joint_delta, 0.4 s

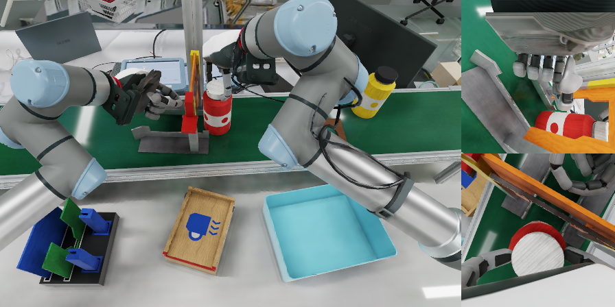R joints 55 -37 89 -63 -266 84, 720 4 340, -12 24 -96, 89 46 0, 59, tips -28 80 213, -27 160 214, -33 93 138, -54 91 136, -77 93 132. L joints -52 -127 -92 -129 257 -160, 720 101 277, -6 -92 -38, 86 15 -49, 0, tips 4 120 188, 7 136 190, 21 107 130, 41 110 127, 63 116 119. Camera 182 11 825, 56 -6 -83, -4 -100 5

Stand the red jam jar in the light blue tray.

R518514515473516496452i500500500m500500500r500500500 Lt500500500i500500500m500500500r500500500l500500500
